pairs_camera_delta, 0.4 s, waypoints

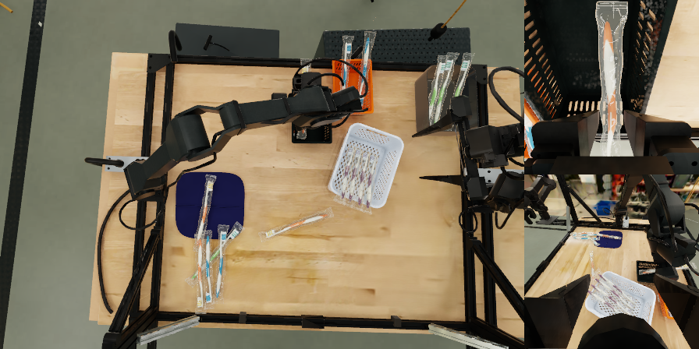R 313 -36 592, -84 16 51, -12 -99 10, 79. L 116 -202 839, 1 -40 92, -100 -2 0, 27. Camera 873, 0 -10 -100

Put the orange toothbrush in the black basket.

R: position x=+0 y=+0 z=+0 rotation rx=+0.0 ry=+0.1 rz=+0.0 grip=+1 | L: position x=-1 y=+5 z=-16 rotation rx=-0.1 ry=+0.0 rz=+0.6 grip=-1
